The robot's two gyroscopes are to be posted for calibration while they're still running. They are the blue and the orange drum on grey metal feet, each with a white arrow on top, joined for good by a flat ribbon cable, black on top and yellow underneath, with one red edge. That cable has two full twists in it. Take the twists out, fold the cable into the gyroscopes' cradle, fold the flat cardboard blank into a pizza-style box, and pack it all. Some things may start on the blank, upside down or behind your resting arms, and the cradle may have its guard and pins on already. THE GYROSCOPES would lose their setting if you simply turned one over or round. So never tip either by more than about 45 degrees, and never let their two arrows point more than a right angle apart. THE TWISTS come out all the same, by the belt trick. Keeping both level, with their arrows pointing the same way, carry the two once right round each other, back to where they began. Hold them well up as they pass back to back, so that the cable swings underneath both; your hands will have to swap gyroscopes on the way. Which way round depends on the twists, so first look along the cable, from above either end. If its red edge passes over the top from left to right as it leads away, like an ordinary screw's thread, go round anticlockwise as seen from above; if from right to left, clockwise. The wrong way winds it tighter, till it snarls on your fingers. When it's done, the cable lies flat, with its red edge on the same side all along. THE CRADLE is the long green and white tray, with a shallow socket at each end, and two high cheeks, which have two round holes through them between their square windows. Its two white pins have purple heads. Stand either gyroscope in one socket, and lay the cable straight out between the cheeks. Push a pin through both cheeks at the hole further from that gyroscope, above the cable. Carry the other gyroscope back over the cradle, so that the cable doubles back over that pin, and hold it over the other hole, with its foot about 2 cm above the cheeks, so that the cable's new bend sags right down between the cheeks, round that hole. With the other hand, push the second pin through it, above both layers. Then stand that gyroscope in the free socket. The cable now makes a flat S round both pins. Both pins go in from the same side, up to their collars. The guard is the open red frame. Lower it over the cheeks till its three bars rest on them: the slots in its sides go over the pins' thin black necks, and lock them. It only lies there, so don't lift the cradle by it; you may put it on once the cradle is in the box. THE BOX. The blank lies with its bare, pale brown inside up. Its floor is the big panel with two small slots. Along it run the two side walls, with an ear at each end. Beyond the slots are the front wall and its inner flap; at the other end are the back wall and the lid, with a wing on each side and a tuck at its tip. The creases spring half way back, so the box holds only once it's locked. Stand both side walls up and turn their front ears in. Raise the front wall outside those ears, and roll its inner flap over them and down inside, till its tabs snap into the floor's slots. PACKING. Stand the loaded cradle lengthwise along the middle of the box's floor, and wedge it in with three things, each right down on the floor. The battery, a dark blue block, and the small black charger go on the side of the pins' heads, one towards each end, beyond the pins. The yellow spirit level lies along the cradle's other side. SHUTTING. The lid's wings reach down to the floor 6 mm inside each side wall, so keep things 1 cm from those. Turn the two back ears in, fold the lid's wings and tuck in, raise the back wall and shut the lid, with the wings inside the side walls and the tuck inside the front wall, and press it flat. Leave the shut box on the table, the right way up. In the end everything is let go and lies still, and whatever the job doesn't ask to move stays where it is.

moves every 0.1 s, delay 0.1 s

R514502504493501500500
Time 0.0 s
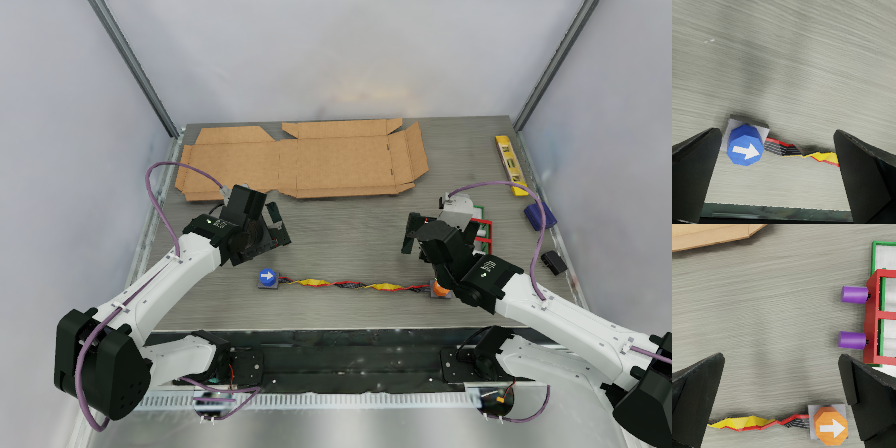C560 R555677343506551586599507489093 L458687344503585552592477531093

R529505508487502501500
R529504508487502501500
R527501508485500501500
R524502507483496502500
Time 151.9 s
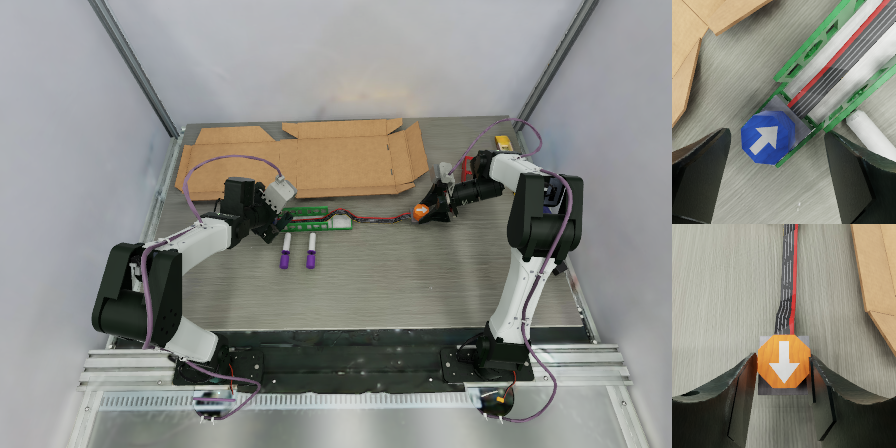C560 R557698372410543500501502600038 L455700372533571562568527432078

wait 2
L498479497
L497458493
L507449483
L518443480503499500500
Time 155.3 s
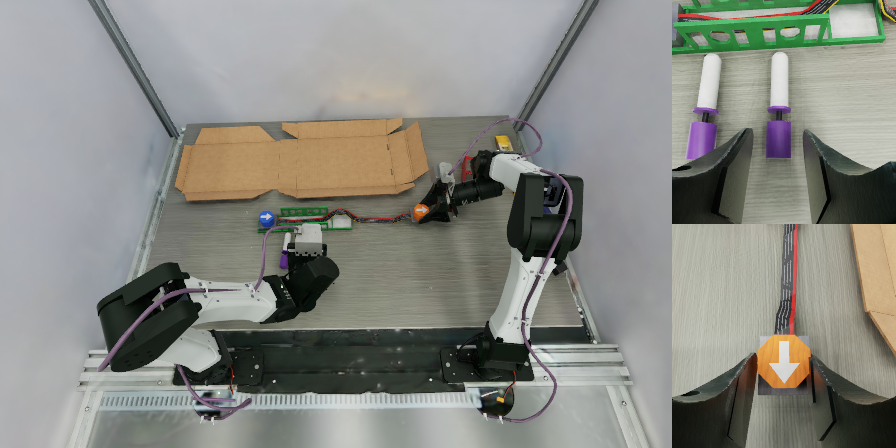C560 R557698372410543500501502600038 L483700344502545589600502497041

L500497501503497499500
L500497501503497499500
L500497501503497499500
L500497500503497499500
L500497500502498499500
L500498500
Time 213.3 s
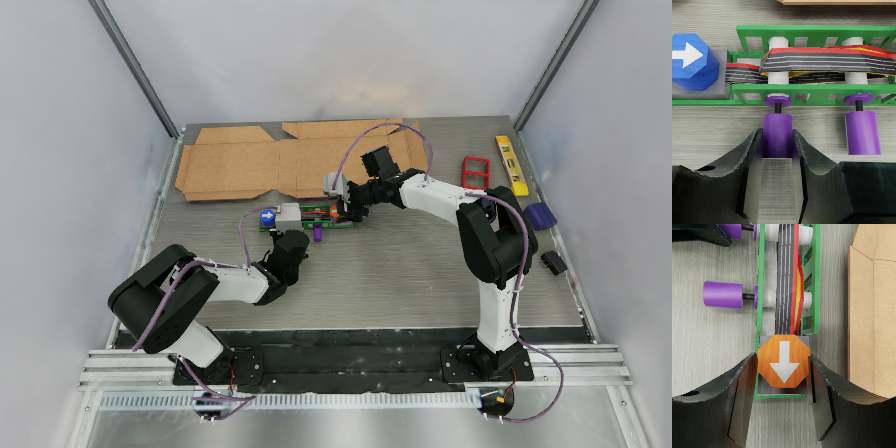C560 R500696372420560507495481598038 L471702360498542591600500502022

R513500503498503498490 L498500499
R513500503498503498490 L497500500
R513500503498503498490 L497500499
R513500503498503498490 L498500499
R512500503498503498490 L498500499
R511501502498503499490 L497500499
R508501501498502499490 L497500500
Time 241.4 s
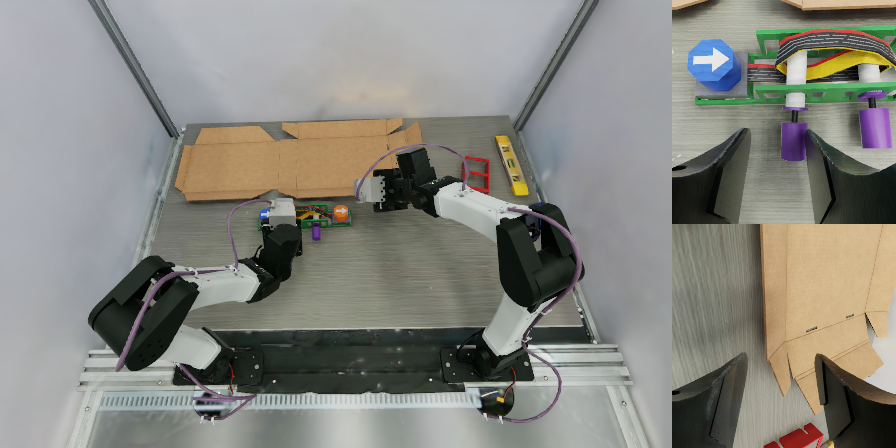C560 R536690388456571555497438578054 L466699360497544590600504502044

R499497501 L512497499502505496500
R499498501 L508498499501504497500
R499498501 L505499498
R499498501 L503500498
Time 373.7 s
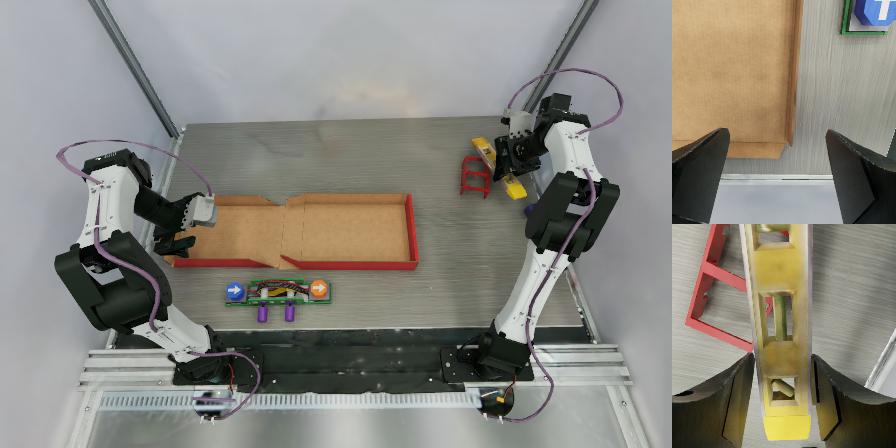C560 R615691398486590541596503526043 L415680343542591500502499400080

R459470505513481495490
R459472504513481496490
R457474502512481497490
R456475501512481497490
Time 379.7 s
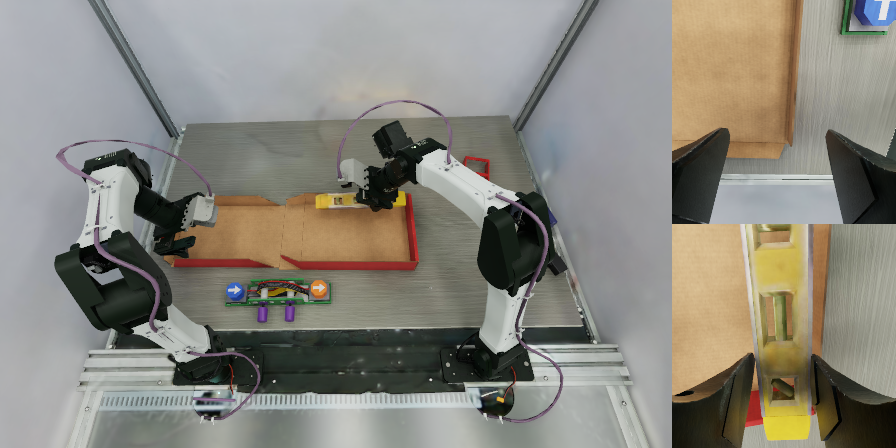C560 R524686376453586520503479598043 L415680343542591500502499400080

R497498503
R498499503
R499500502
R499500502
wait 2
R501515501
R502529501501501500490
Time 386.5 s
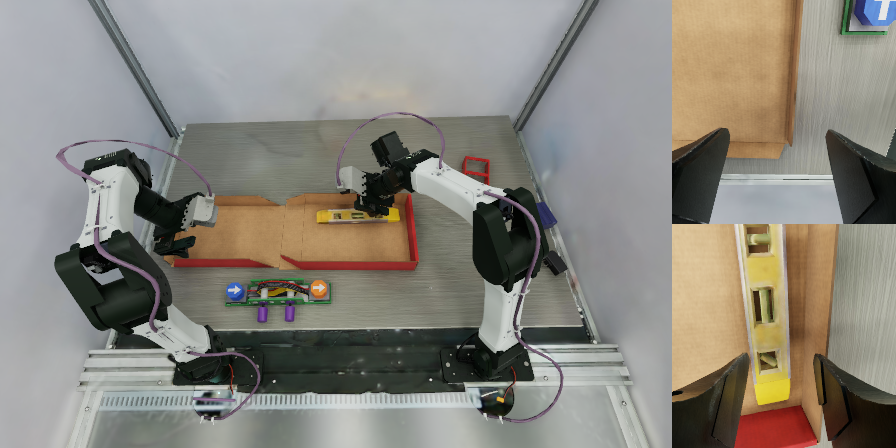C560 R524688378451584523504476597052 L415680343542591500502499400080

R553478489494513499500
R554492489492515499508
R552497486491516500508
R550495487492517501506
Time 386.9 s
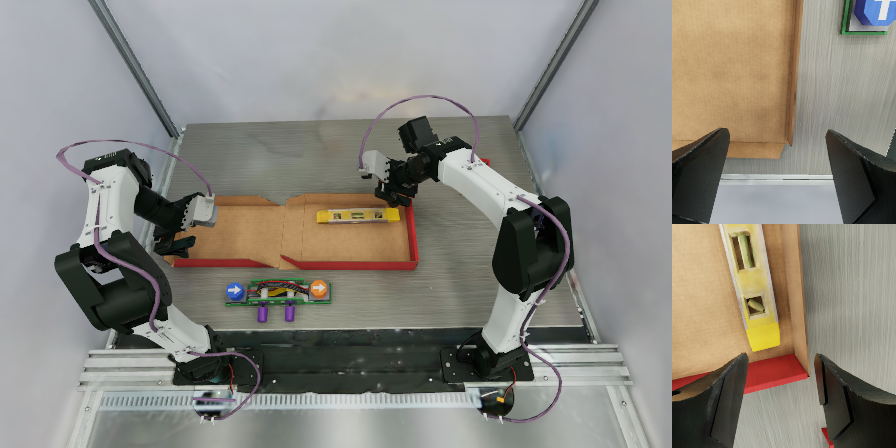C560 R542685378456586527519480596059 L415680343542591500502499400080

R534492489495513501500
R534490490495513501505
R535491490495514501505
R544493489494516501500
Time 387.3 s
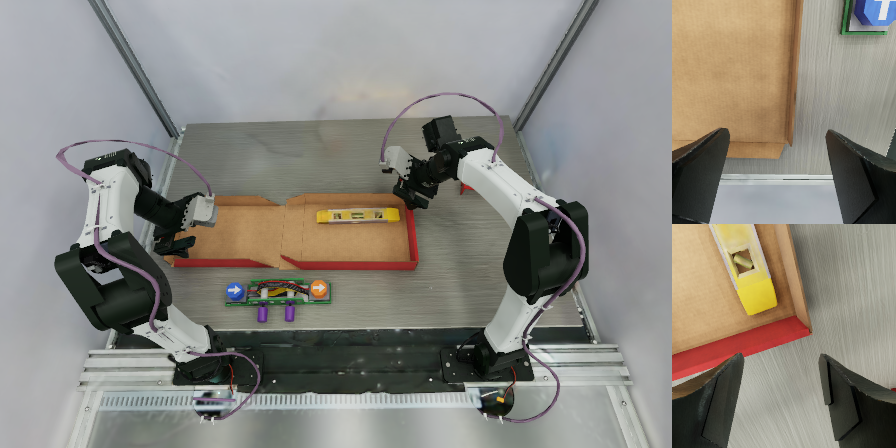C560 R550684378459586529530483594064 L415680343542591500502499400080

R537494489495513501500
R537493490495514501505
R536493489495514501505
R543493489494516501500
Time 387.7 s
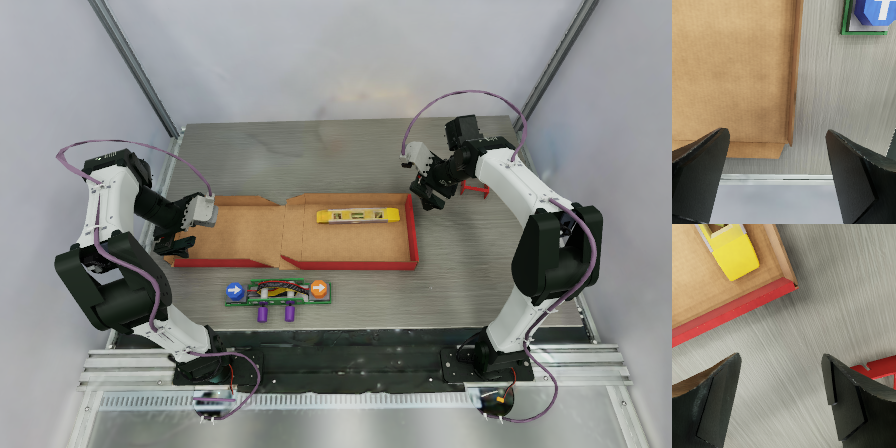C560 R562684378463587532543486589068 L415680343542591500502499400080

R535493489495513501500
R536493489495514501505
R535493488495514501505
R542492488494516500500
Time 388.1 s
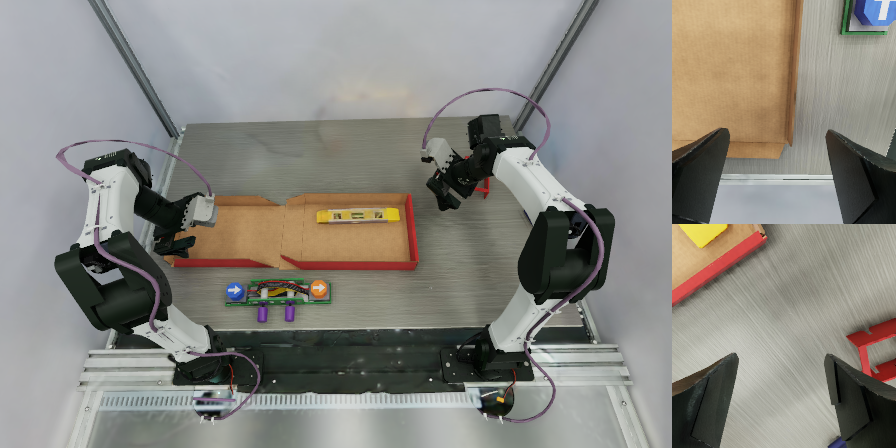C560 R574684377467588533555490583073 L415680343542591500502499400080

R534492489495513500500
R535491490496513500500
R536490492496514500505
R544490494496517500505
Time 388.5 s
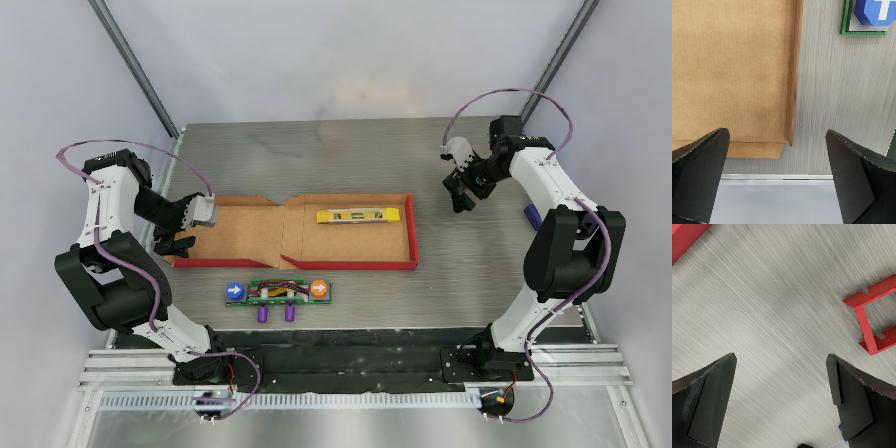C560 R585685376470589534566493575074 L415680343542591500502499400080

R536490495496514500500
R537492495496514499505
R536497494494514500505
R543499494492516500500
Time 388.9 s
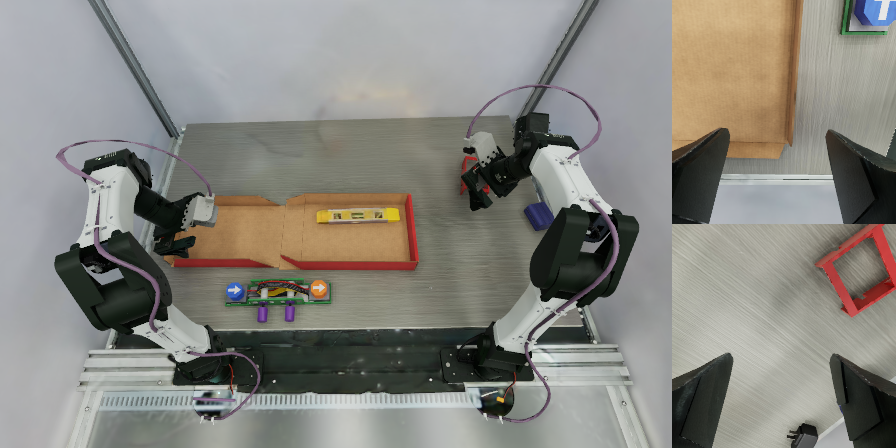C560 R596682376475589537576494565082 L415680343542591500502499400080

R536501494493514500500
R537500493493514500500
R536500491493514500500
R543498493492517501500
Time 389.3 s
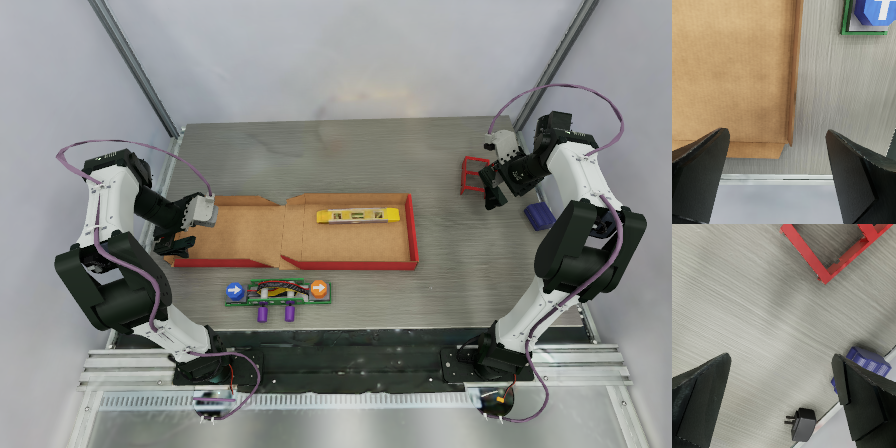C560 R608683376480591537584496554082 L415680343542591500502499400080

R535499493493514500500
R536500491492515500509
R534500490492514501509
R538499492493515501506
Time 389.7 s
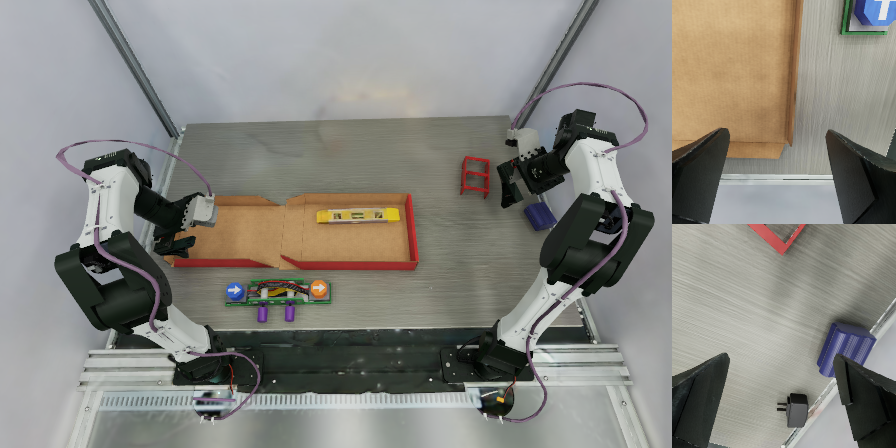C560 R619683376485592536591498542090 L415680343542591500502499400080

R534500491493514501500
R529504489493511501500
R521505490494508501500
R519505492495507501500
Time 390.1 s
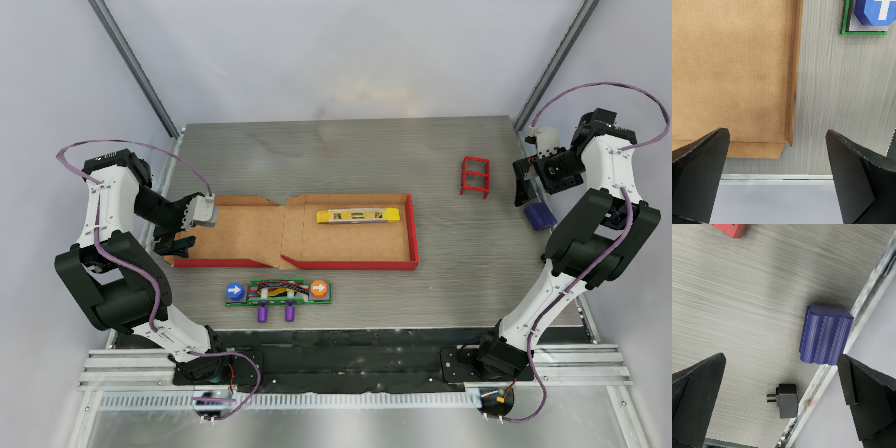C560 R629684376488593536595499532091 L415680343542591500502499400080

R519505492495506500500
R517504493495506500500
R514503493496505500500
R512502493496504500500
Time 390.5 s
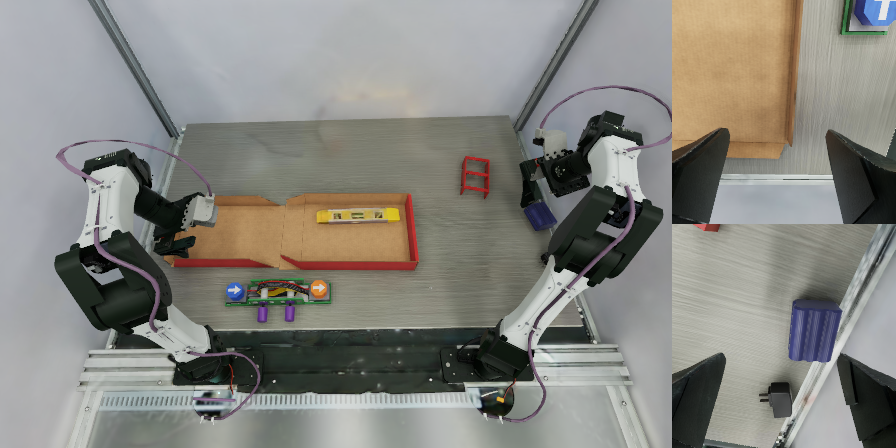C560 R634686375490593535596500528091 L415680343542591500502499400080

R512502493496504501500
R512502493496504500500
R511502493496504501500
R507501492496503501500
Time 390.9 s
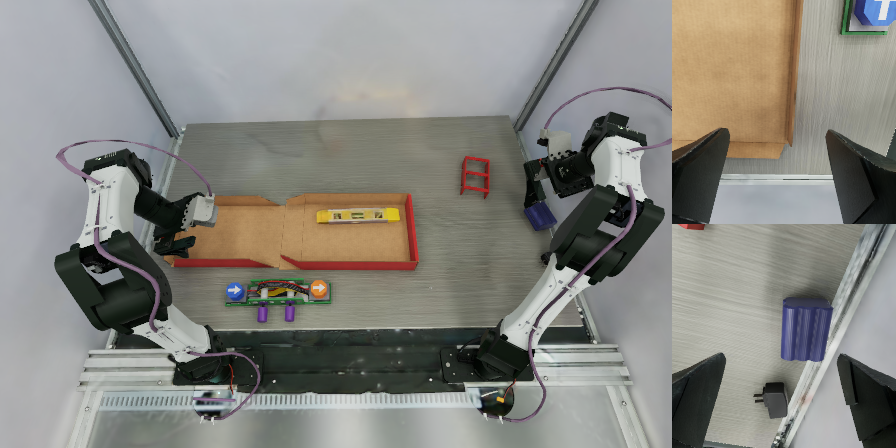C560 R636686375491593534597500526091 L415680343542591500502499400080

R505499493496503500500
R503499493497502500500
R503499493497502500500
R502499494497502501500
R502499493497502501500
R502499493497502500500
R502499494497502500500
R502499494497502501500
R503499493497502501500
R502499494497502501500
R502499494497502500500
R502498494497502500500
R502499494497502501500
R502499494497502501500
R502499494497502501500
R502499494497502501500
R502499494497502501500
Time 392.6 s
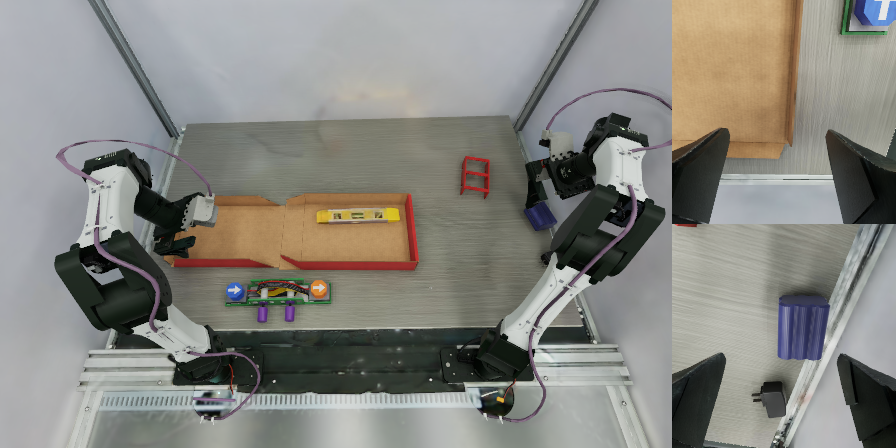C560 R637687375491594534597500525091 L415680343542591500502499400080

R502499494497502500500
R502500495
R501500496
R501500498
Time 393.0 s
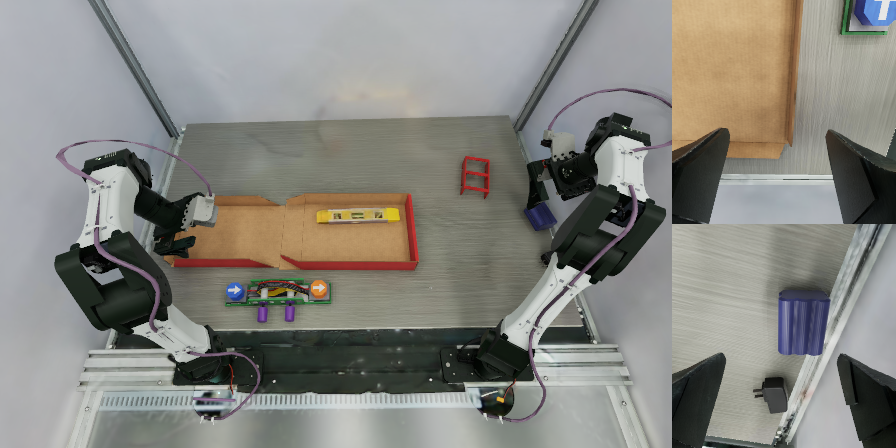C560 R637686374491594532597501524091 L415680343542591500502499400080

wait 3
R505514497
R509526496
R511534495
R509536497
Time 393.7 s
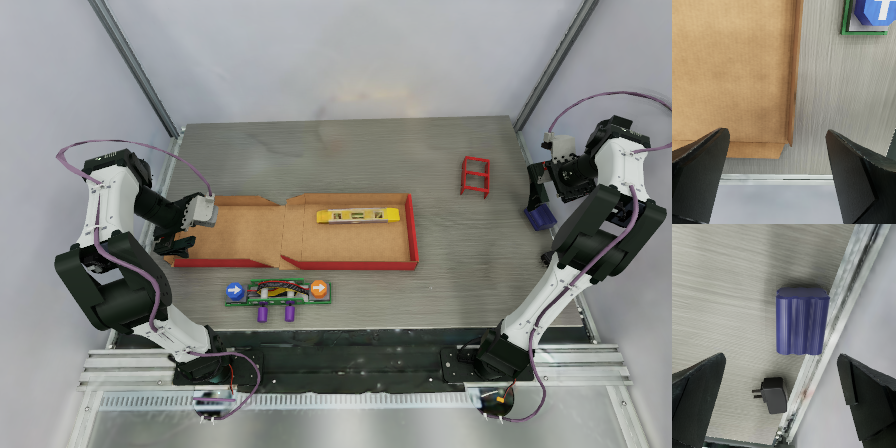C560 R639691372491595531598502522091 L415680343542591500502499400080

R506532501
R504526504502498499500
R503518504502498498500
R502516503502498498500
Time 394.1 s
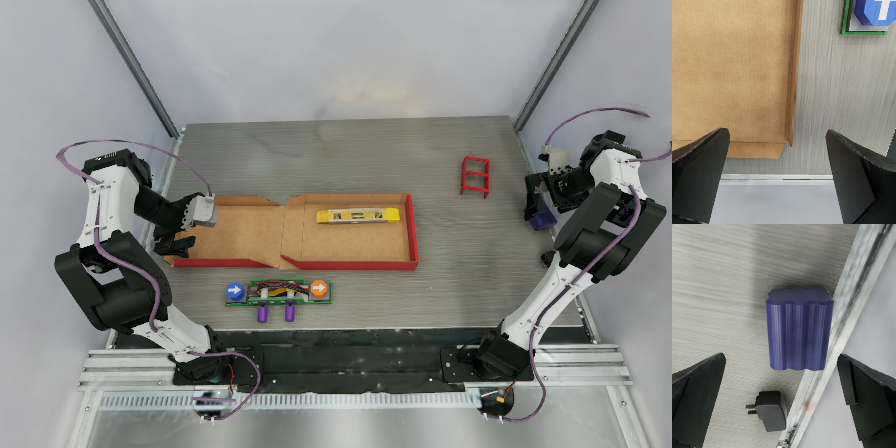C560 R641698372491595531598503521091 L415680343542591500502499400080

R501515502502498499500
R500516501
R500515501
R500515500
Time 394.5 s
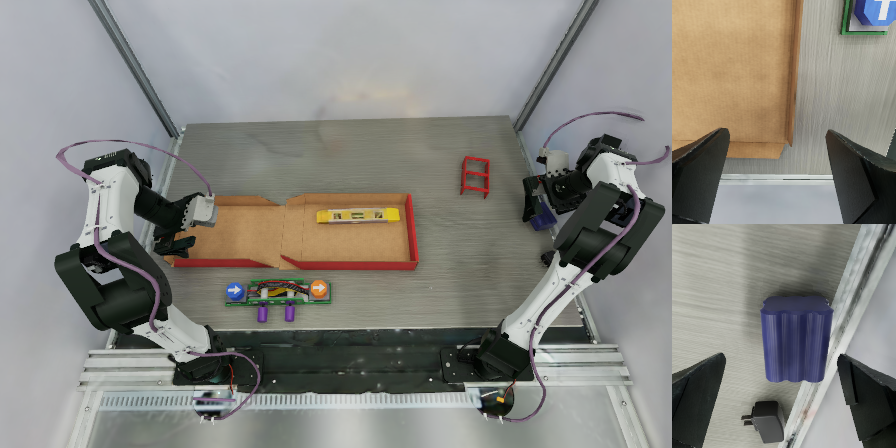C560 R641701373492595531598502521091 L415680343542591500502499400080

R499516499
R499514499
R499511500
R500508500
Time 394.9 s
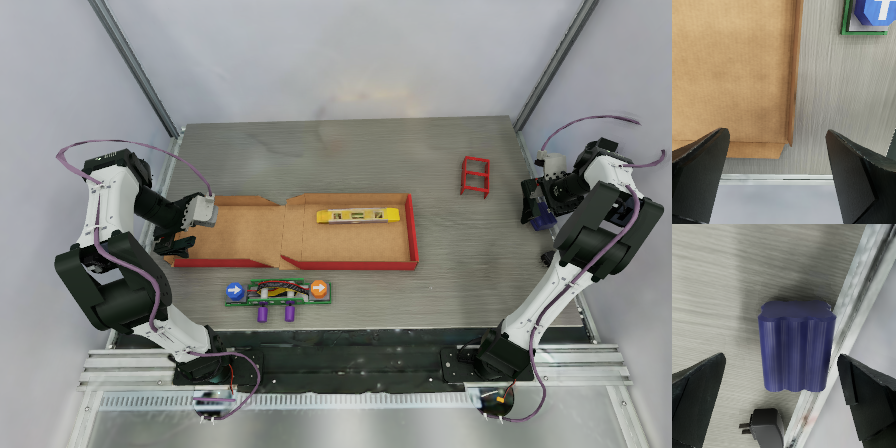C560 R641703373492595531598502521091 L415680343542591500502499400080

R499507499
R499507499
R499507499
R498507498
R498507498
R498507498
R498507498
R498506498
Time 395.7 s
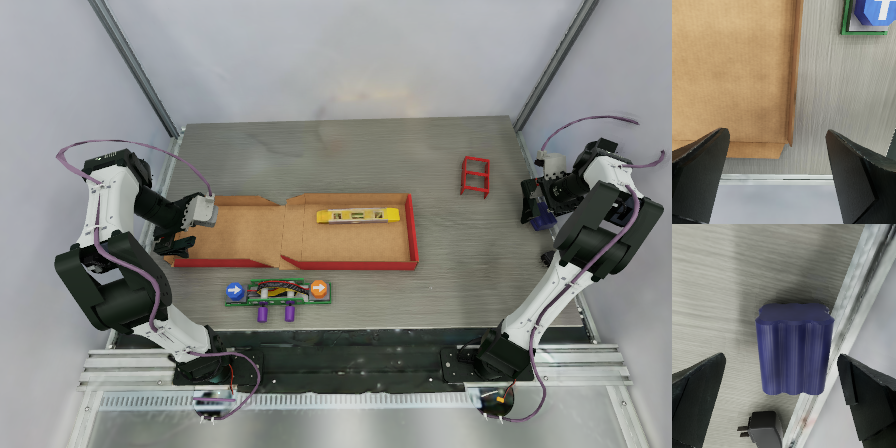C560 R641704373492594532598501521091 L415680343542591500502499400080

R498505498
R499502500
hold
R500501501501498500460
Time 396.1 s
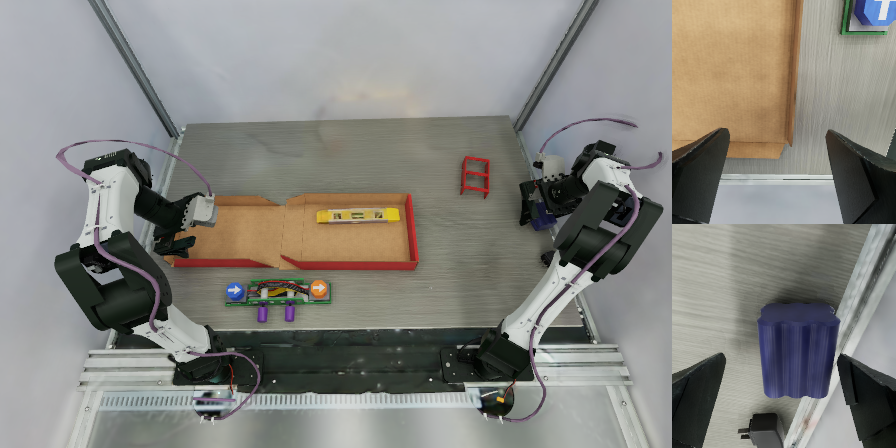C560 R641705372492595531598502521091 L415680343542591500502499400080

R500501500500498500460
R500501500500498500460
R498501500500498500460
R498501500500498500460
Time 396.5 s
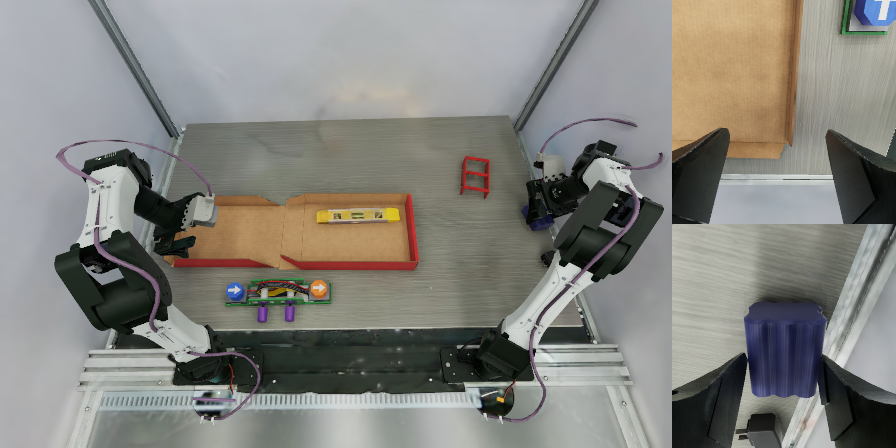C560 R641705372492595532598501521055 L415680343542591500502499400080

R498501500500498500460
R498501500
R498501500
R498486500
R498472500
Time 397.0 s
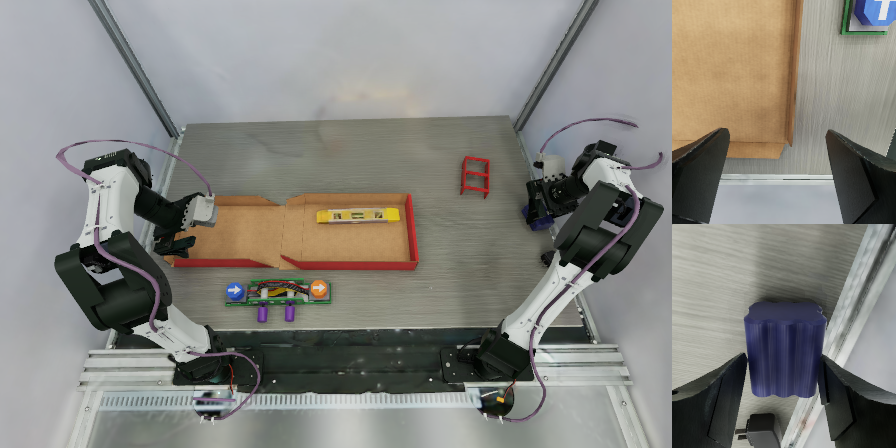C560 R641705372492595532598501522055 L415680343542591500502499400080

R497451500
R498432502
R486430502503496499490
R471438497502493500490
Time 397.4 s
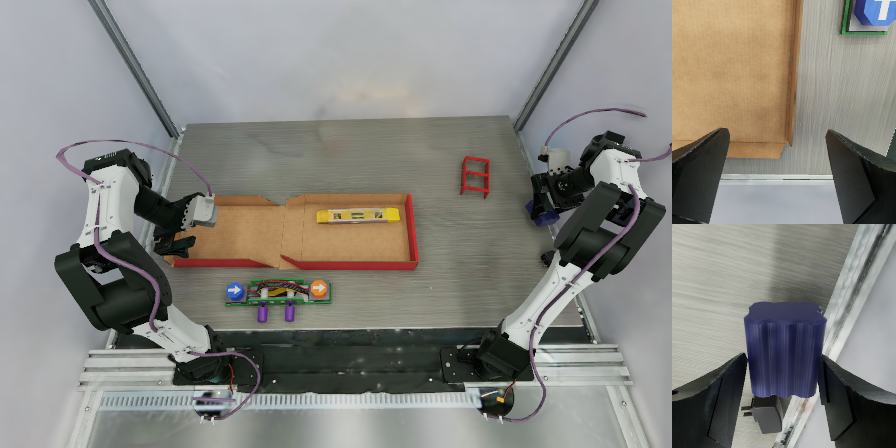C560 R641693373491595530597502523055 L415680343542591500502499400080

R454455489500490501490
R445461490501487501490
R443464493503486500490
R445468492504487500490
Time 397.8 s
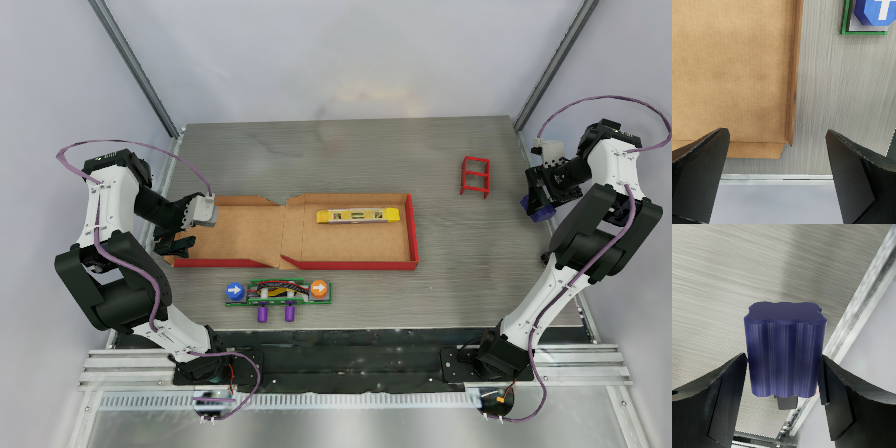C560 R627688370486596525594505534055 L415680343542591500502499400080

R448471493504488500490
R449474492504488500490
R463475496505491500490
R463476496505491500490
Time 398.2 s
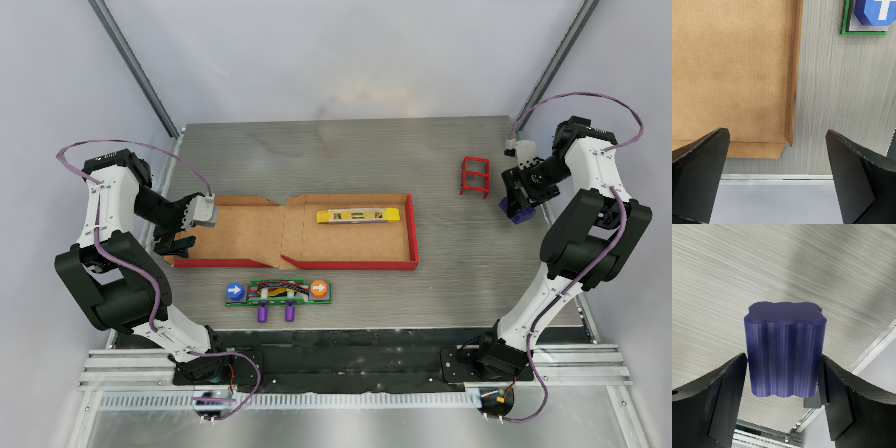C560 R614686368483596521590507544055 L415680343542591500502499400080

R461476495505491500490
R453477493505489501490
R462476496506491501490
R461476497506492501490
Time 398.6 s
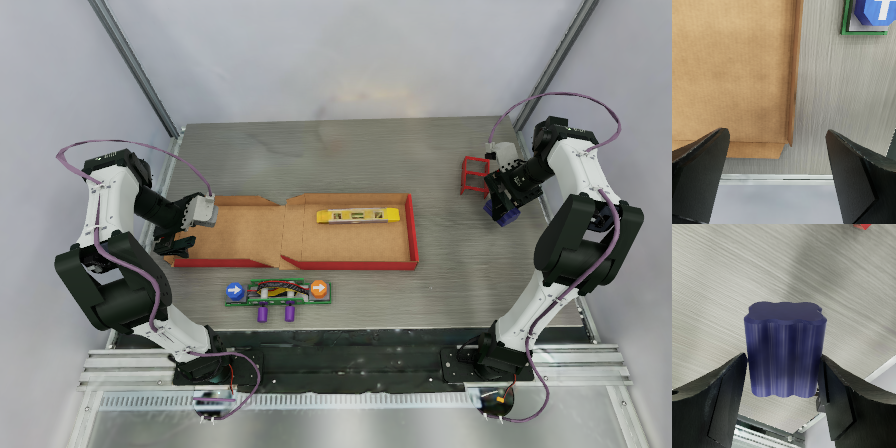C560 R603685366480596518584507553055 L415680343542591500502499400080

R460477495505492502490
R453479492504491502490
R461479494504493502490
R459478494504493502490
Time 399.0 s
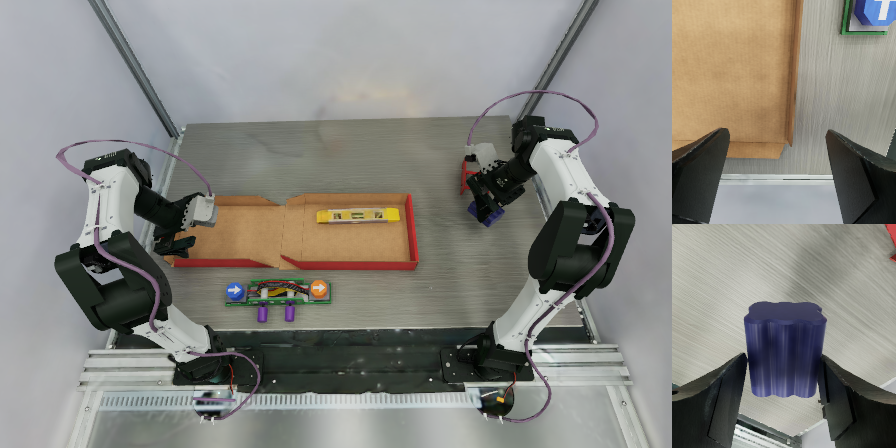C560 R591684365478596516577507563055 L415680343542591500502499400080

R460478492504494503490
R454479490503493503490
R462480491503495503490
R460480491503494503490
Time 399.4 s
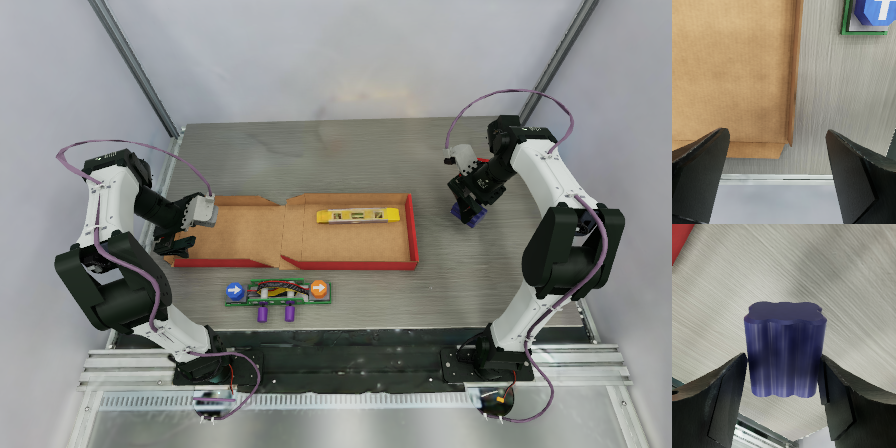C560 R581683364476596514571508570055 L415680343542591500502499400080

R460481490503494503490
R454481488502493503490
R462480489503495503490
R461480489503494503490
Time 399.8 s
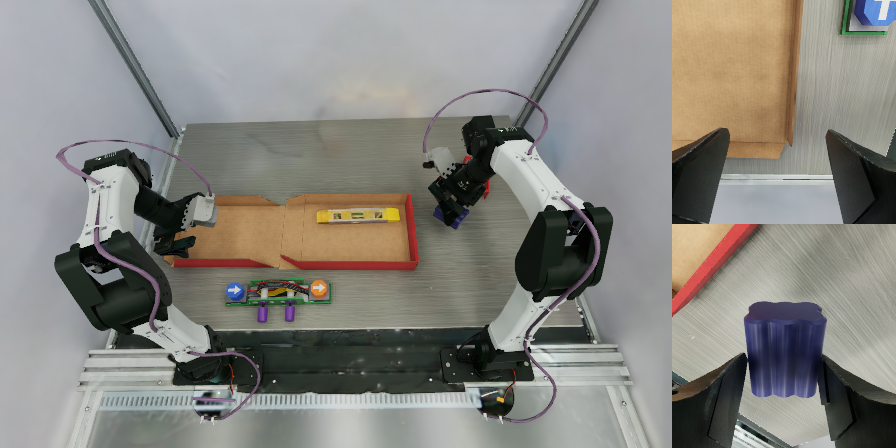C560 R569683362474596510564509576055 L415680343542591500502499400080

R462480490503495503490
R456481489502493504490
R463481491503495503490
R461481492503494504490
